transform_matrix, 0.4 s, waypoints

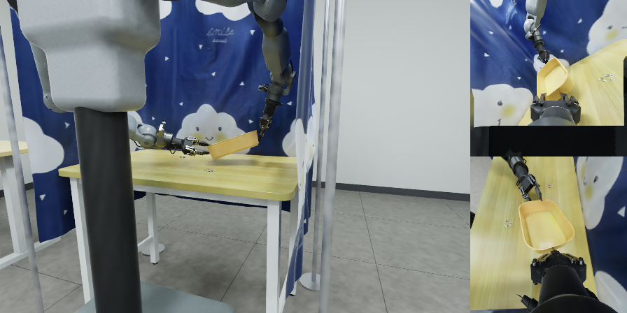R 636 -259 107, 4 33 -94, 100 1 5, 0. L 566 -32 63, 45 -87 -21, -78 -27 -56, 52. Camera -587 -595 265, 92 34 -18, 35 -94 -1
right matrix: -0.027 0.999 0.038 0.636 0.944 0.013 0.331 -0.259 0.330 0.045 -0.943 0.107; gripper: 0.000
left matrix: -0.430 -0.781 0.452 0.566 -0.417 -0.272 -0.867 -0.032 0.801 -0.562 -0.209 0.063; gripper: 0.052

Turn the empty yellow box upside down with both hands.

right matrix: -0.037 0.999 0.020 0.631 0.937 0.028 0.347 -0.247 0.346 0.032 -0.938 0.107
left matrix: -0.443 -0.773 0.455 0.567 -0.396 -0.286 -0.872 -0.038 0.804 -0.567 -0.179 0.075
